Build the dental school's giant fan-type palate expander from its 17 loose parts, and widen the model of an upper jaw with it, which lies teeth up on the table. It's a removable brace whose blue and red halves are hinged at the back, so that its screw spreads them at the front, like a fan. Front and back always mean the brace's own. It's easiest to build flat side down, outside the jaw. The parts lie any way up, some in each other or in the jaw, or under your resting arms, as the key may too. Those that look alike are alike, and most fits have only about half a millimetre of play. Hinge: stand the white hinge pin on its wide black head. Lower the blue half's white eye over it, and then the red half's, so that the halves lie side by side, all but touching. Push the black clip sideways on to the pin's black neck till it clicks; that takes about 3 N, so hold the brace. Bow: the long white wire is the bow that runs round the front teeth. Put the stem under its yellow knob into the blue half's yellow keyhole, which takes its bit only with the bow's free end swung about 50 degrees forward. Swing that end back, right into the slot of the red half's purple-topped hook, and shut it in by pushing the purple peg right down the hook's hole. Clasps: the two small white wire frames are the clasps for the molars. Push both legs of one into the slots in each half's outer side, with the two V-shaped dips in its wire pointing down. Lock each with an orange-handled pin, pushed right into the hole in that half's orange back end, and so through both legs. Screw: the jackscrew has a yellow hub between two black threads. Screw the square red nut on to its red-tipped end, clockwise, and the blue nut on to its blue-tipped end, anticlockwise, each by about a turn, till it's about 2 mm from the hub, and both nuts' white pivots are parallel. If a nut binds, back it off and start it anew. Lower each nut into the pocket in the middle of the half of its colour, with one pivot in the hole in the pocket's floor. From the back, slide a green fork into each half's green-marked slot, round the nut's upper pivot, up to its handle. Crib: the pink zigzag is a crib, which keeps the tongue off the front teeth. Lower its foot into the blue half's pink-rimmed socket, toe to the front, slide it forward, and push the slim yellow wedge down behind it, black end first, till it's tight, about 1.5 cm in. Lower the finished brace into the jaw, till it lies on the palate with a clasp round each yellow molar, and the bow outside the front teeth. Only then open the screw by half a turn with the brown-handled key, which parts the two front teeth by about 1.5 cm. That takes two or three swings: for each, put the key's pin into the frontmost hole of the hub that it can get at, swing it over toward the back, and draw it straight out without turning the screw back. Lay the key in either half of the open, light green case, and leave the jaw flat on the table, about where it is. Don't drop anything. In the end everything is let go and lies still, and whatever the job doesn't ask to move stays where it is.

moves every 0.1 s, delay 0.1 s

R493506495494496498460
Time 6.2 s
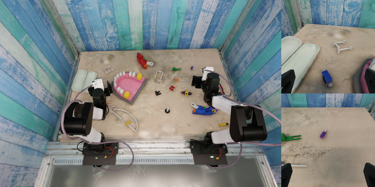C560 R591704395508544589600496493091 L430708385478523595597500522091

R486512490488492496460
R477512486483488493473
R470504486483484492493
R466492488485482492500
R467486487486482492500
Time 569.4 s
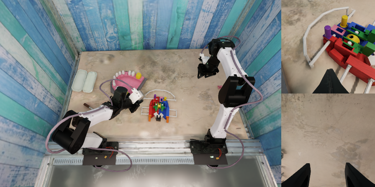C560 R592702390492600503598508517044 L498715356572555541550499413000

R542526505495479492500
R535524505495483493500
R540526504494482493500
R542526503494479493500
R534524503494483494500
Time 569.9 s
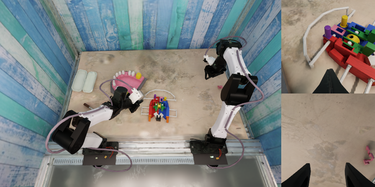C560 R606705391497600502592502539044 L498715356572555541550499413000

R538526500493482494500
R538527500493481494500
R534526500493483494500
R534526500492485495500
R530525501493487495500
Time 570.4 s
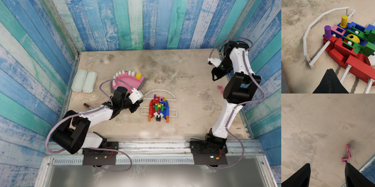C560 R616707391501600500584499554044 L498715356572555541550499413000

R527525501493489496500
R524525498493491496500
R522524499493493497500
R517522500494495497500
R516522501494496498500
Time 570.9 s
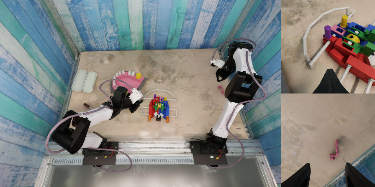C560 R622709391504600499578498563044 L498715356572555541550499413000

R515523500494497498500
R517524499494498498500
R517524498493498498500
R516524499493499498500
R513523499494499498500
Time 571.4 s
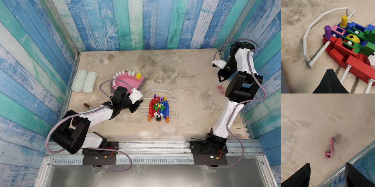C560 R625709392505600499576497565044 L498715356572555541550499413000

R510522498494499498500
R509522497494500499500
R508522497494500499500
R508522497494501499500
R508522497494501499500
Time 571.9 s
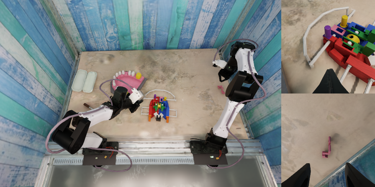C560 R626710392505600498575497566044 L498715356572555541550499413000

R507520498495501499500
R505514499496500499500
R503507500
R501502501
hold
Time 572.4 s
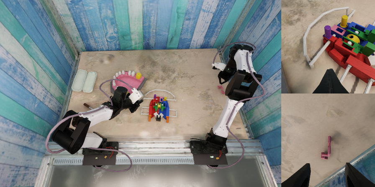C560 R628715391506600492575500566044 L498715356572555541550499413000

hold
hold
R500509505502501498491
R500519508502502496491
R500524506501502497482
R500522506501502497487
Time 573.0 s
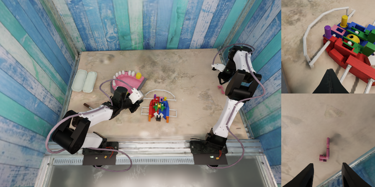C560 R629719390508599492575499566029 L498715356572555541550499413000

R501520505502502498493
R501520503
R501515503
R501512503
R501511503
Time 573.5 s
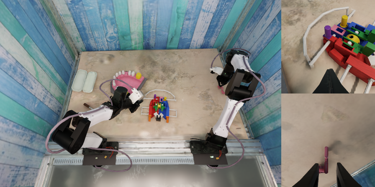C560 R629725391509599493575498566023 L498715356572555541550499413000

R499512501
R499509501
R499509501500501500500
R499509499
R498511497498502501500
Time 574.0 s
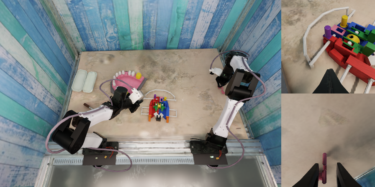C560 R629728391509599494575497566023 L498715356572555541550499413000

R498510496
R499507498
R499505498
R499503499
R499503499
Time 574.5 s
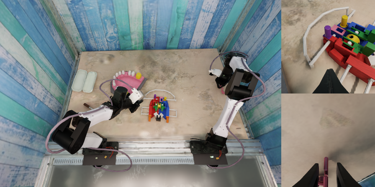C560 R629730390509599492575498566023 L498715356572555541550499413000

R499503499
R499503499
R499503499
R499502499
hold
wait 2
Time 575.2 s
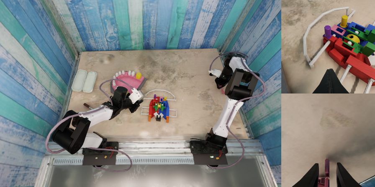C560 R629731390509599491577499564023 L498715356572555541550499413000

hold
R500499500500499500477
R500499500500499500477
R499500500500499500493
hold
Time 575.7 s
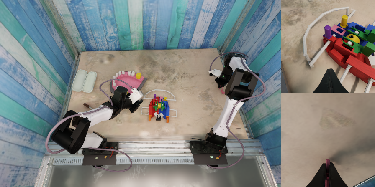C560 R629731390509599491577499564004 L498715356572555541550499413000

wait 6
R498490499500500501496
R496481497499500503496
R481469502504498505496
R467457507508496507496
R457454510512494509496
R448451511515493510496
R446455509516493511496
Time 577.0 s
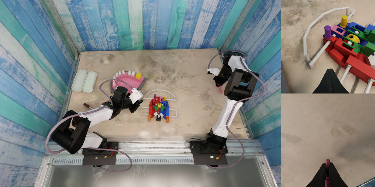C560 R620725392503600497573500568004 L498715356572555541550499413000

R448462507516494512496
R450466508516494512496
R450467510516494512496
R449466511517494512496
R448465510517494512496
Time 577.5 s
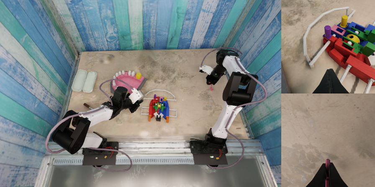C560 R602719391490599506566501575004 L498715356572555541550499413000

R449465508516494513496
R449465508516494514496
R448466506516494514496
R448466505516493515496
R446466504516493515496
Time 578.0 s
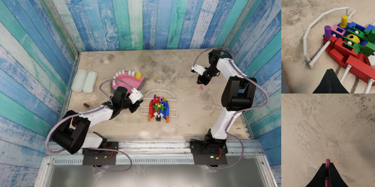C560 R582715388475596514557502582005 L498715356572555541550499413000

R447466504516492516496
R447466503515492516496
R447467501515492517496
R446467500514491518496
R446467498514491518496
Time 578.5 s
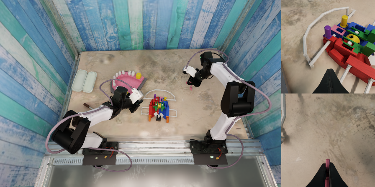C560 R566712385462591518547503588005 L498715356572555541550499413000

R446467498514490518496
R446467496514490518496
R448467496513490518496
R448467494513489519496
R448468493513489520496
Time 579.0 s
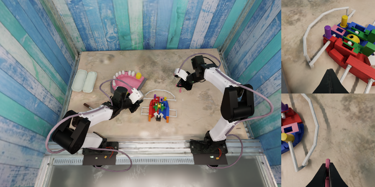C560 R549711380447583517535503594005 L498715356572555541550499413000

R451468492512489520496
R450468490512488520496
R449467490512488520496
R453468490511488519496
R459472491510489518496
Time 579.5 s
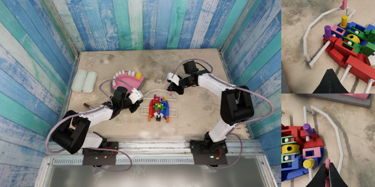C560 R533712372433573511520503598005 L498715356572555541550499413000

R465475493509491516496
R470478493508492514496
R474478493507493513496
R480482493504494511496
R485485493502496510496
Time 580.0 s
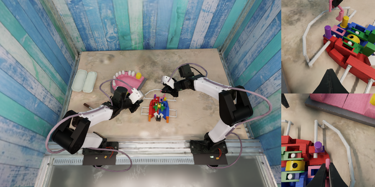C560 R526713370427567511513499599005 L498715356572555541550499413000

R488487495501497508496
R490489496501497507496
R490489498501497506496
R490491499502498506496
R491493499501498505496
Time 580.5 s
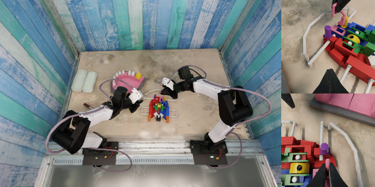C560 R526714368426566509512500599005 L498715356572555541550499413000

R491493499501498505496
R491490501502498506496
R491489502502498506496
R491489502502498505496
R491488502501498505496
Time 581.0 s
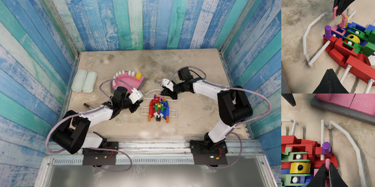C560 R526715368425566509512500599005 L498715356572555541550499413000

R491488502501498505496
R492489502501499505496
R493489503502499504496
R495491504502499503496
R497493503
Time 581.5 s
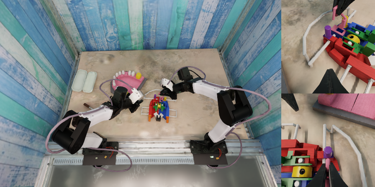C560 R524714367423563507511501599005 L498715356572555541550499413000

R498494504
R499495503
R500497502
hold
hold
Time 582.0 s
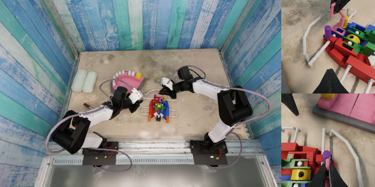C560 R523712368422562508510500599005 L498715356572555541550499413000

hold
R501503500500501498496
R501505501500501495496
R501507501500501494496
R501509501500501492496
R503514499498502491496
R505517498497502490496
R505518497497502490496
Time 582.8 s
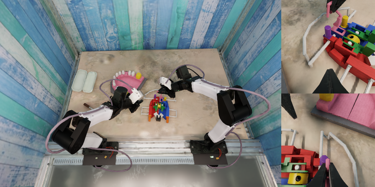C560 R521712369424564509510497599005 L498715356572555541550499413000

R505517497497502490496
R505517497497501491496
R506517497497501493496
R507516497497501494496
R507514496497501494496
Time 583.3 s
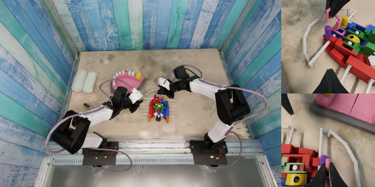C560 R521714369426567509510497600005 L498715356572555541550499413000

R507512496497501494496
R507512496498501494496
R507512496497501494496
R507512496497501495496
R506510496497501495496
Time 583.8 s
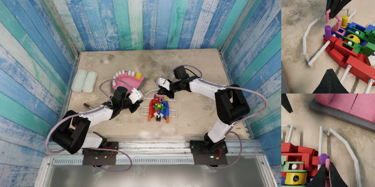C560 R521715369428569509510498599005 L498715356572555541550499413000

R504507497499500497496
R503504498
R501502498
R501502498
R500502498
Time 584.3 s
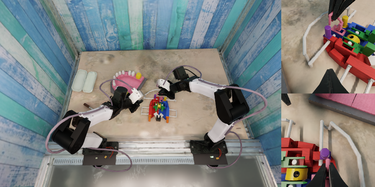C560 R522717369430571509511498599005 L498715356572555541550499413000

R500501498
R500501498
R500501498
R500501498
R500502498
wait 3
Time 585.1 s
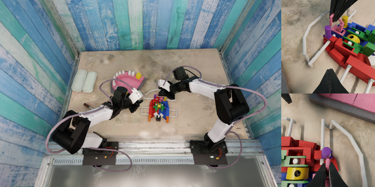C560 R523717368430571508510499599005 L498715356572555541550499413000

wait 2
R501498502
R502498503501501502496
R502498503
R502498503501500503496
R501496504502500504496
R500496503502500505496
R500496504502500505496
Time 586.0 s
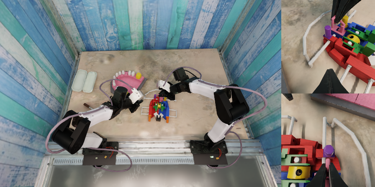C560 R523719367430571508510499599005 L498715356572555541550499413000

R501495503501500505496
R501494503501500505496
R502494503501500505496
R502495503501500505496
R503496502501500504496
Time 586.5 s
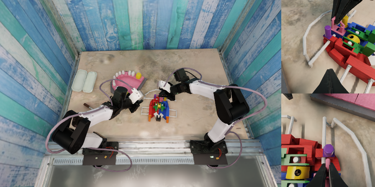C560 R523719367429570508510499599005 L498715356572555541550499413000

R503496502501500504496
R504497502501500503496
R504498502
R504499502500500501496
R502500501
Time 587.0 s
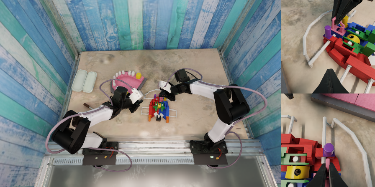C560 R523719367427568508510499600005 L498715356572555541550499413000

R501500501499500500496
hold
hold
R502500501
R502500501
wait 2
R501502501499500499496
R501503502499501498496
R501503503499501497496
R501503503499501497496
R500503504499501496496
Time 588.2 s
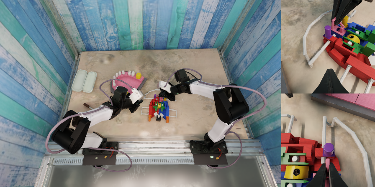C560 R523720367428569507509499600005 L498715356572555541550499413000

R500502505500501496496
R500504505500501497496
R501506505501501497496
R502506506501501497496
R503506508501502498496
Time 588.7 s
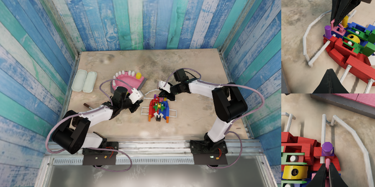C560 R523721368429570506509501600005 L498715356572555541550499413000

R503505509501502498496
R503503510
R503501512
R503501514502502498496
R503501513502502498496
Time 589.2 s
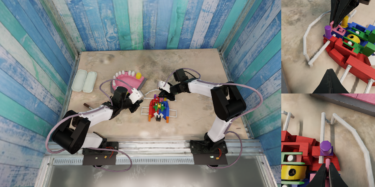C560 R523722368429570505509502600005 L498715356572555541550499413000

R503501513503502498496
R503501512504502498496
R503501512504502498496
R503501512504502498496
R503501512504502498496
R503501512504502498496
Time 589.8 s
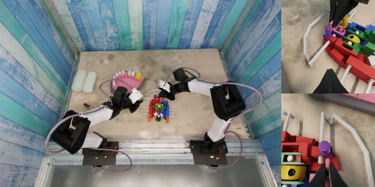C560 R523722369429570504509503600005 L498715356572555541550499413000

R502501509504502498496
R502501507503501499496
R501501505
R501501504
R501500504
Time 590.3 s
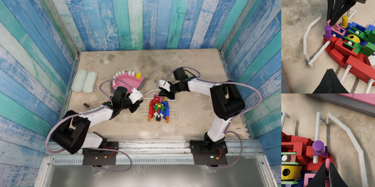C560 R523722370429570506510501600005 L498715356572555541550499413000

R501501504
R501500504
R501500503
R501500503
R501500503
R501500503
R501500502
R501500502
R500500502
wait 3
R500500500500500499518
R500500500500500499518
R500500499499500500514
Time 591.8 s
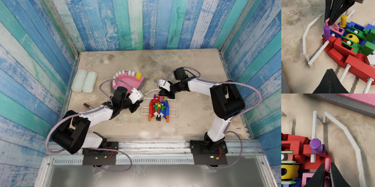C560 R525724374432572511512496599021 L498715356572555541550499413000

R496496491496498502500
R493495488495497504500
R493494488495497504500
R499491486495497503500
R505487484494497503500
